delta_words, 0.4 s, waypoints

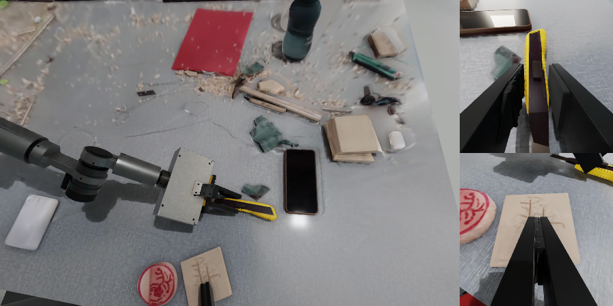R -83 525 -90, -22 64 73, 96 0 30, 0. L -32 533 91, 80 57 -20, -23 -1 -97, 24. Camera 561, -7 92 38, 100 7 0

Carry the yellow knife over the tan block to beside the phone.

R right 0 L down 3 away 2 tipaway 0 close 24
